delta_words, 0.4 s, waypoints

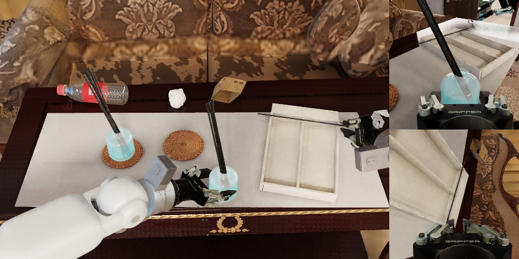R 344 778 748, -19 53 82, -15 -84 51, 15. L 54 850 635, 71 49 51, 58 0 -82, 68. Camera 886, -2 72 69, 100 2 0

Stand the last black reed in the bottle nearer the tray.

R right 35 down 25 away 15 tipnear 4 cw 7 tipleft 6 open 1 L down 4 tipnear 1 tipleft 1 close 10
